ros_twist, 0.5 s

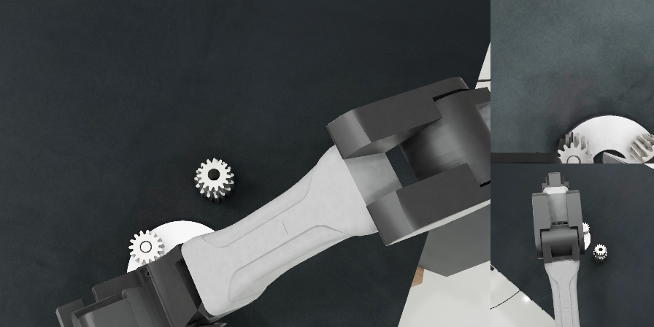R 347 335 32, 23 22 -95, 69 -72 0, 74. Camera 258 347 916, 9 -24 -97, -94 -34 0

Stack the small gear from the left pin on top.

twist: {linear: {x: 0.002, y: 0.002, z: 0.000}, angular: {x: 0.01, y: 0.00, z: 0.00}}
gripper: {position: 0.049}
